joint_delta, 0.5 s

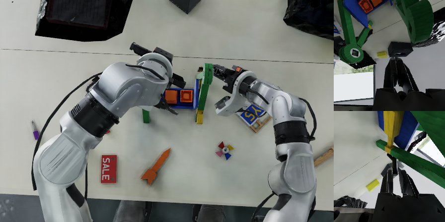R joints -83 -39 66 60 -63 -46 -12, 444 -73 99, 55 62 -56, -13 72 68, 11. L joints -122 39 -91 36 46 -59 -36, 409 52 223, 64 -9 -76, 31 94 15, 0. Camera 145 19 834, 24 2 -97, 10 -100 0

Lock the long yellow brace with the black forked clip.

R456552514616493437491489
